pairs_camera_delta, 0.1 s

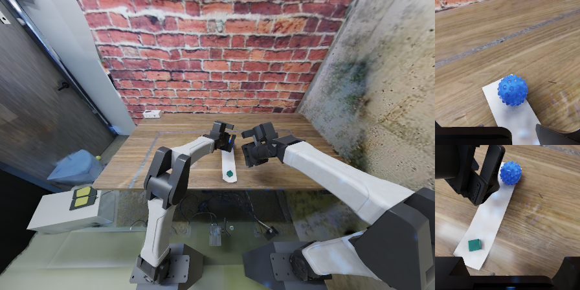R 164 91 593, -19 19 96, 94 -26 23, 41. L 43 11 753, 37 -8 93, 89 32 -32, 74. Camera 624, -1 -70 -72

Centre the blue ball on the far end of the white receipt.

R: position x=+0 y=+0 z=+0 grip=+1 | L: position x=+14 y=-8 z=+3 rotation rx=+1.4 ry=-0.3 rz=-1.2
